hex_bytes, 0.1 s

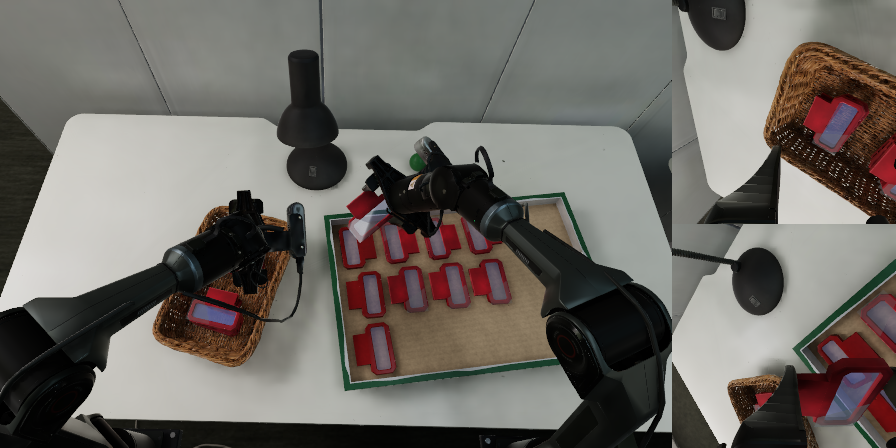R 94 710 415, -37 85 38, 64 52 -57, 70. L -141 721 339, -12 90 42, 7 43 -90, 89. Camera 889, 1 89 46, 100 -1 0

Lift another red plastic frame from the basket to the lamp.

8BC94580C7367D770469F73D8BC86E6EB8838DA1C4
